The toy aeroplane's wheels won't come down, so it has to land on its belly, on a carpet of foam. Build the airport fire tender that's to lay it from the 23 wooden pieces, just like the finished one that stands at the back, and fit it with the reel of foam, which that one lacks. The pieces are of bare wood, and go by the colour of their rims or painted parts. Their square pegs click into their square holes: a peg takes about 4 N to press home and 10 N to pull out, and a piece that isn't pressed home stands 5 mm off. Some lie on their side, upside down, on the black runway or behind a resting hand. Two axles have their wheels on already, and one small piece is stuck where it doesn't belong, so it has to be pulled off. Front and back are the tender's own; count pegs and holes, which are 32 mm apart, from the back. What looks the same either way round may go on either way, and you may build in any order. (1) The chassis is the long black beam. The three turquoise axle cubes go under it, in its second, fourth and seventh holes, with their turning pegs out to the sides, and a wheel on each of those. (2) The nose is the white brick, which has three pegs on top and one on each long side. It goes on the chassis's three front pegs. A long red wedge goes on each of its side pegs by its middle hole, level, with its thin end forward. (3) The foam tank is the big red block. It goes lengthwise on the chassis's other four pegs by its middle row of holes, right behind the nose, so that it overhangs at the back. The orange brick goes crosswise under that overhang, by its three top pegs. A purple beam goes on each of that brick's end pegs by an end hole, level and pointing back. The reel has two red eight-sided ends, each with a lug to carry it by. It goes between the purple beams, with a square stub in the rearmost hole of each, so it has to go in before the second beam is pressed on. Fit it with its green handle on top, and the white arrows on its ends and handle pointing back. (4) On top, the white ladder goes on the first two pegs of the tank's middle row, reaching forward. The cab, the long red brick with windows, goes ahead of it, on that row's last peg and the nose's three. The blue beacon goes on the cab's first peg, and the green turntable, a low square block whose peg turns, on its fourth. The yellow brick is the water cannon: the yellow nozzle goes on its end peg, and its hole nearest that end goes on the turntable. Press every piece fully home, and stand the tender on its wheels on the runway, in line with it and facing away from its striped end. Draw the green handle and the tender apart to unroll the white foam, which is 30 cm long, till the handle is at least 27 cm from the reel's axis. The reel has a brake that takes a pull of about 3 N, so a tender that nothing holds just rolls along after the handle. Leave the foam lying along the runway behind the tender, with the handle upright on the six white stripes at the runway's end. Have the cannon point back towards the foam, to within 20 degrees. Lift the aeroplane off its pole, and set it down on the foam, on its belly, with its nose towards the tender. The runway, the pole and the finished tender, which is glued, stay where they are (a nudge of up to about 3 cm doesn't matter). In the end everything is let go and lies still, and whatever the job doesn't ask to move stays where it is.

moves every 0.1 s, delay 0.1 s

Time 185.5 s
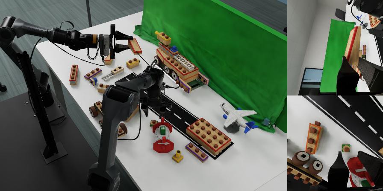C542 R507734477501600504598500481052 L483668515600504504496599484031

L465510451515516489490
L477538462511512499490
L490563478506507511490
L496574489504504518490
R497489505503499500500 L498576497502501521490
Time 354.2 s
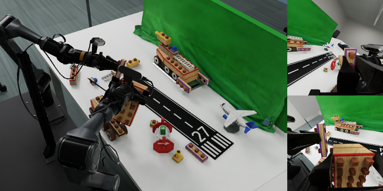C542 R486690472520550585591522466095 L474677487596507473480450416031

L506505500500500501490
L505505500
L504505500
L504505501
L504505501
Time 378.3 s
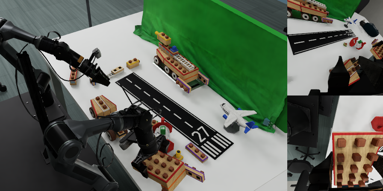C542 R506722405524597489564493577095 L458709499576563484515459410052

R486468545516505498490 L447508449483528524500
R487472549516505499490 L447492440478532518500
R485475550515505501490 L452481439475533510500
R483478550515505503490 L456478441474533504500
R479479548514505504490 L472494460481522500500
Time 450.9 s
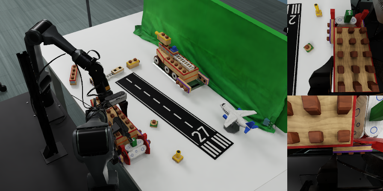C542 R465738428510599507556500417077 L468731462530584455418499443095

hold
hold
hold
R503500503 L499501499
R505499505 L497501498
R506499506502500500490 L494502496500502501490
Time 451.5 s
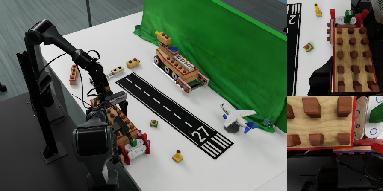C542 R466738428510599507556500417077 L468731462530584455418499443095

R506498507 L490504495500503502490
R507498508503501499490 L488504493500504503490
R506498509503501498490 L486505492500504503490
R505498508503501498490 L487504492500504503490
R505498508504500498490 L486505492500504503490
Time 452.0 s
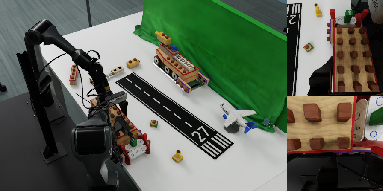C542 R467738429509599506556500417077 L468731462530584455418499443095

R505497508504500498490 L486505492500505503490
R505497508502500500490 L486505492500505503490
R505497508501500501490 L486505492500505503490
R505497507502498501490 L486505492500504503490
R503498506502498500490 L486505492500505503490
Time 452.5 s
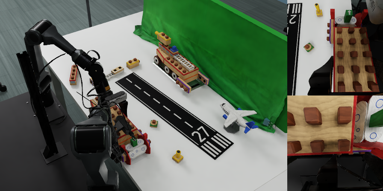C542 R468738429509599506557500418077 L468731462531584455418499442095

R502498507504498499490 L486505492500505503490
R502498507505498497490 L486505492500506503490
R501498507505499496490 L487504493500505503490
R501498507506499496490 L487504493501505503490
R501498507506500496490 L488504494500505503490
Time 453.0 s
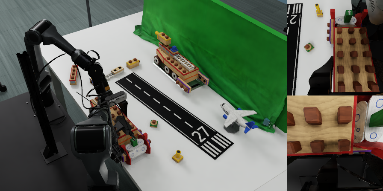C542 R468738429510599506557499418077 L468731462531584456418500442095

R501498507506502497490 L488504494500504503490
R501498507505503498490 L488504494500504503490
R502498507504503499490 L488504494500504504490
R502497507504504501490 L488504494500504504490
R502497507503504502490 L489504494500503504490
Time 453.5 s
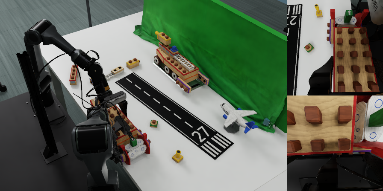C542 R467738429512599507556499417077 L468731462531584456418501443095

R503497507502503503490 L489504494500503504490
R503497507501502503490 L488504493500503504490
R503497507501501502490 L488504494500503504490
R503497506502500502490 L488504494500504504490
R503497506503499501490 L488504493500504504490
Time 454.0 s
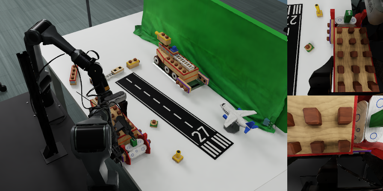C542 R468738429508600505557500418077 L468731462531584456418500442095

R503497506503498500490 L488504493500504504490
R502497506504500498490 L488504493500505504490
R501498506505502497490 L488504493500505504490
R501498506505502497490 L488504493500505504490
R502497506504501498490 L488504493500504504490
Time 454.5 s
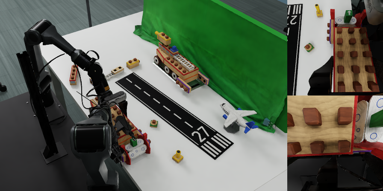C542 R467738429509599505557499418077 L468731462531584456418500443095

R502497507504500499490 L488504494500504504490
R503497506504500499490 L488504494500504504490
R503497506504500499490 L488504494500504504490
R503497506504500499490 L488504493500504504490
R503497506504500499490 L488504494500504504490
R503497506504500499490 L488504494500504504490
R503497506504500499490 L488504494500504504490
R503497506504500499490 L488504494500504504490
R503497506504500499490 L488504494500504504490
R503497507504500499490 L488504494500504504490
R503497507504500499490 L488504494500504504490
R502497506504500499490 L489504494500503504490
R502497506504500499490 L490504494500503504490
R503497507505500499490 L488504493500504505490
R504497508505500498490 L486505492500504505490
R503497508505500498490 L486505492500504505490
R503497508505500499490 L486505493500504505490
R503497508503500501490 L486505493500504505490
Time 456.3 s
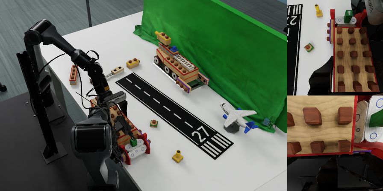C542 R467739429510599505556499417077 L468731462532584456418501443095

R504496508502500503490 L486505493500504505490
R504496508503499502490 L486505493500504505490
R503497508503497500490 L486505492500505505490
R503497508505498498490 L486505492500506504490
R503497508506497496490 L486505493500506504490
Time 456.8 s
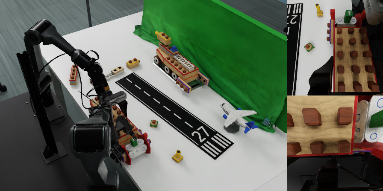C542 R468738429507600505558500418077 L468731462532584456419500442095

R502497508507498495490 L486505493500506504490
R502498508507498494490 L486505492500506504490
R503497508507500495490 L486505493500505504490
R502497508507502495490 L486505493500505505490
R502497508506503497490 L486505493500505505490
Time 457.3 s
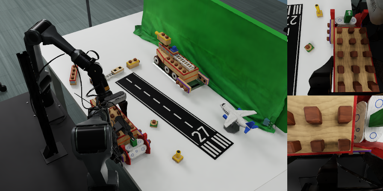C542 R467739429512599507557499418077 L468731461532584456418501443095

R502497508505504499490 L486505493500504505490
R503496507504504501490 L486505493500504505490
R503496507503505502490 L486505493500504505490
R503496508502504503490 L486505493499504505490
R504496508501503504490 L486505493499504505490
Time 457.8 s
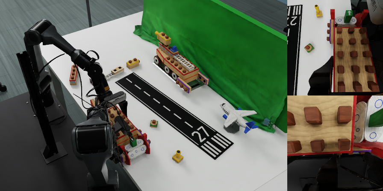C542 R467739429512599507556499417077 L468731461532584456418501443095

R504496508501501503490 L486505493500504505490
R504496508501499503490 L486505493500504505490
R504496508503498501490 L486505493500504505490
R504496508504497499490 L486505493500504505490
R502497508505499497490 L486505493500505505490
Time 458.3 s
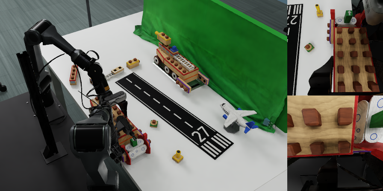C542 R468738429507600505557500418077 L468731462532584456418500442095

R502497508506502496490 L486505493500505505490
R502497508506502497490 L486505492500505505490
R502497508506501498490 L486505493500505505490
R503497508505500498490 L486505493500504505490
R503497508505500498490 L486505493500504505490
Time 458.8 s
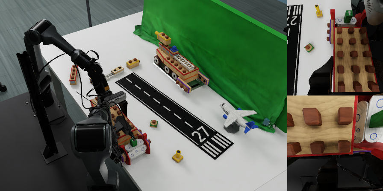C542 R467739429509599505556499417077 L468731462532584456418501443095

R503497507505500498490 L486505493500504505490
R503497508505500499490 L486505493500504505490
R503497508505500499490 L486505493500504505490
R503497508505500499490 L486505492500504506490
R503497507505500499490 L486505493500504505490
R503497507505500499490 L486505493500504505490
R503497508505500499490 L486505493500504506490
R503497508505500499490 L486505492500504505490
R503497508505500499490 L486505493499504505490
R502497506504500499490 L489504494500503504490
R502498504503500499490 L492503496500503503490
R501498503 L494502497500502503490
R500499502502500499490 L496502498500502502490
R500500501501500500490 L499501499500501501490
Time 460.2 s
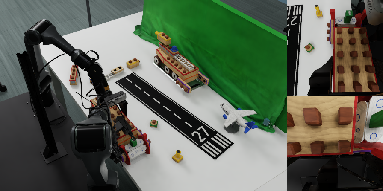C542 R467739429510599505556499417077 L468731462532584456418501443095

R499500500 L501500501
hold
hold
R500500500500500500523
R500500500500500500523
R500500500500500500518
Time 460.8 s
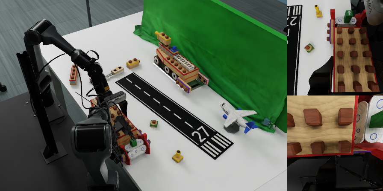C542 R467739429510599506556499417096 L467731461531584455417501444095

hold
R499500496 L503501502
R499500496 L504500502500497499490
R499500496 L504500502500497499490
R499500497 L504500502
R499500497 L504500502
R499500498 L504500502
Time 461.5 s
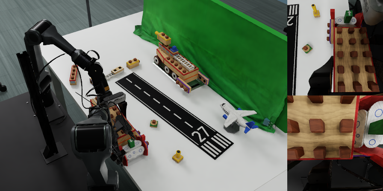C542 R468739430510599507556500417098 L467731461529584455416500445095

L504500502
L503500502
L503500502
L502500501
L502500501
L502500502
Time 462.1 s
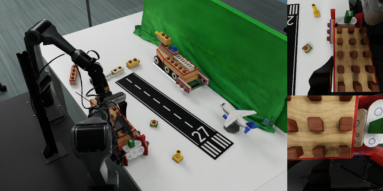C542 R467739430510599506556500417098 L467731461529584455417499445095

L501500502
L501500502
L501500501
L501500501
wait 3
L501500501500500499514
L501501501500500499505
hold
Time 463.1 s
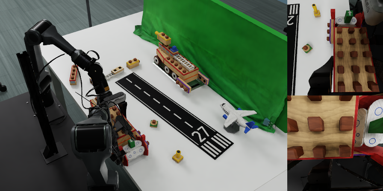C542 R467739430510599506556500417098 L466732461529585455417499444098

L502498500
L502497499
L502497499
L502497499
L502497499
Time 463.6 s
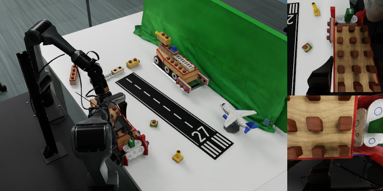C542 R467739430510599506556500417098 L466732461530585456417500445099

L501498500
L501498500
L501498500
L501498500
hold
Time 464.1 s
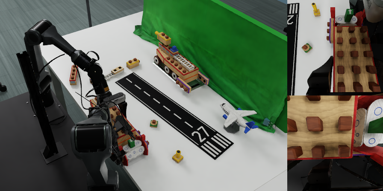C542 R467739430510599506556500417098 L466732461530584455417500445099

hold
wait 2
R497490497 L497493503
R493479495 L495486507500500501500
R493470495 L493479510
R495467495 L491477512
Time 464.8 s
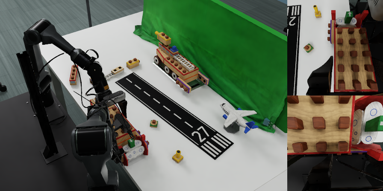C542 R466735429510599507556500417098 L466729462530584455417500445099

R498478496 L491473521501497502500
R499489496 L491469530501493504500
R500497497 L494471549502480508500
R500498498 L497476563503469511500
L496487574503461513500
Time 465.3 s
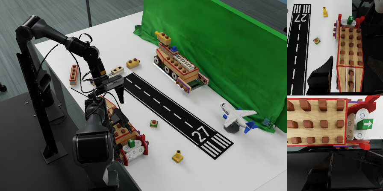C542 R465728428510599506556499417098 L464717474531586459425496434099

L494495578503457513500
L488503578502456512500
L484509577502455511500
L476514575501455511496
L471516573501454511500
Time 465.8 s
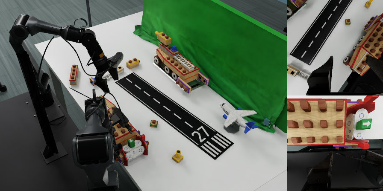C542 R465728428510599506556500417098 L461715505535592483478490403098

L464515570501453510492
L460514568501452509493
L454513565502451507490
L450512563502451507493
L444511558502450506490
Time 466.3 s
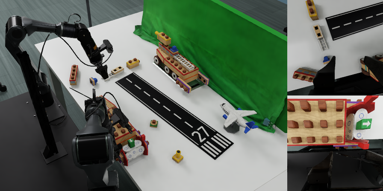C542 R465728428510599506556500417098 L447720534528596506546492411085

L440511554503449505492
L435514547504449504489
L433517543505449503493
L436524537505452502490
L442529533506455501492
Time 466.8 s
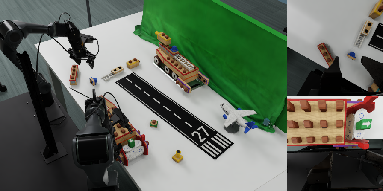C542 R465728428510599506556500417098 L420726556508596526596500472066

L454527524506465500489
L464524516506473499493
L479516509504485500500
L490510504502494500500
L496506502
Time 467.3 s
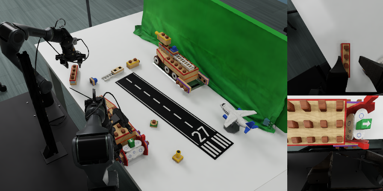C542 R465728428510599506556500417098 L407733562498594533600499508056

L497505500
L497505499
L497505499
L498504500
L499503500
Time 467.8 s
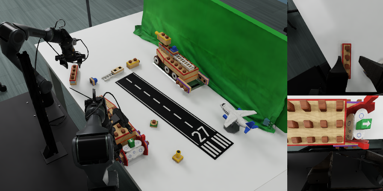C542 R465728428510599506556500417098 L406734562498594533600499508056

L499501500
hold
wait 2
L499508503
L499515506
L500518507
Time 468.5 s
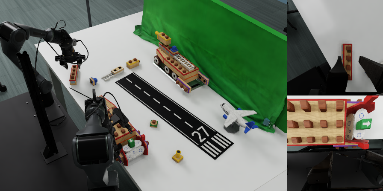C542 R465728428510599506556500417098 L406737563497594533600500508056

L501512506
L501509505
L500509505
L500509504
L500509503
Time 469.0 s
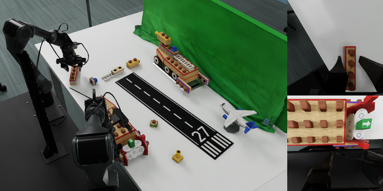C542 R465728428510599506556500417098 L406741565498594533600500507056

L501508503
L500508504
L500508504
L500505502
L501502501
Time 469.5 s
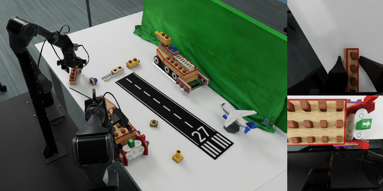C542 R465728428510599506556500417098 L405744566498594533600500507056

L500501500500499499460
L500500500500499500460
L500500500500499500460
L500500500500499500470
L500500500500499500470
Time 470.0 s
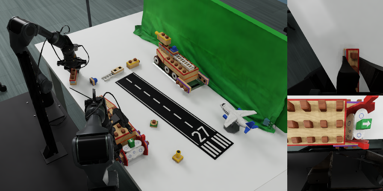C542 R465728428510599506556500417098 L405745566498594533600500507031

L500500500500500500470
hold
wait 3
L500489500
L501478499
L523468495499516502490
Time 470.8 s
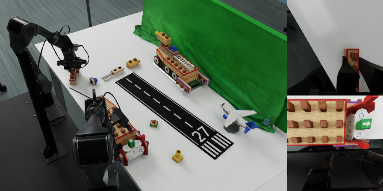C542 R465728428510599506556500417098 L405744566498594533600500507031

L545463490498531504490
L562463480498544504490
L567464472497549504490
L564465462497550503490
L561465456497550503490
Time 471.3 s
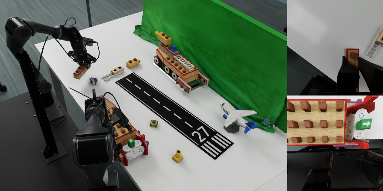C542 R465728428510599506556500417098 L425731560507595529591505460031

L554468447496550502490
L549469441496550502490
L544474435496551501490
L541478431497552500490
L536484427497552500490
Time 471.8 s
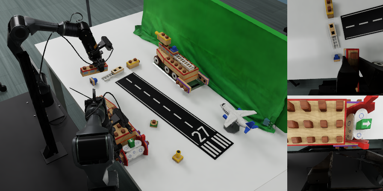C542 R465728428510599506556500417098 L446720539520597514542505409031

L532487425497552499490
L525488422497552498490
L520489419497552497490
L512488417496551496490
L507488417496550495490
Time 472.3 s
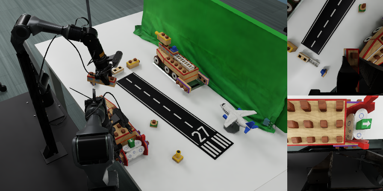C542 R465728428510599506556500417098 L458717508524597494470501405031

L499488417496550494490
L494488417495549494490
L493497441496535496490
L495505464497520497490
L498507481497509499490
